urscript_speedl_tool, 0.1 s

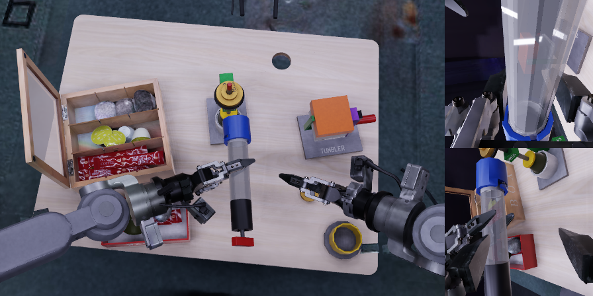R 137 938 218, -69 58 43, 65 76 2, 72. L 48 966 255, 90 22 37, -22 98 -3, 40. Camera 1165, 0 96 29, 100 0 0

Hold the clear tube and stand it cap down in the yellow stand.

speedl(in_tool([0.000, -0.004, 0.000, 0.00, 0.00, 0.00]), a=5) # right
rq_move(46) # right
speedl(in_tool([-0.017, 0.003, -0.033, 0.11, -0.16, -0.67]), a=5) # left
rq_move(255) # left
